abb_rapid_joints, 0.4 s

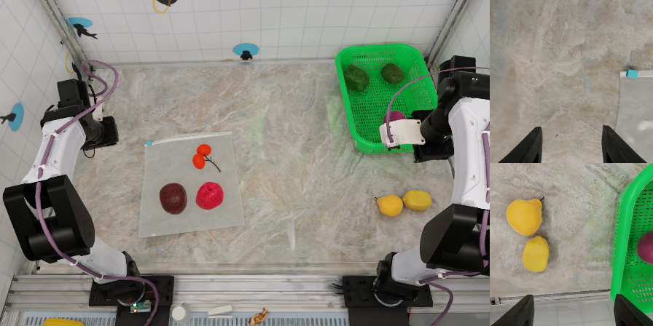R joints -12 84 88 -85 -3 -105, 265 -356 227, 16 1 -99, 99 4 16, 50. L joints 13 90 69 -43 0 1, 365 396 143, 44 11 -89, 23 -97 0, 34. Camera -177 -10 947, 50 4 -87, 1 -100 -4
T_ROB_R: MoveAbsJ [-12.2,84.3,88.2,-85.2,-2.7,-104.8], vmax, fine, tool0;
T_ROB_R: g_MoveTo 50.1;
T_ROB_L: MoveAbsJ [12.9,89.5,68.7,-42.6,-0.1,0.7], vmax, fine, tool0;
T_ROB_L: g_MoveTo 34.3;

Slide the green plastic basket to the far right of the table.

Stop;
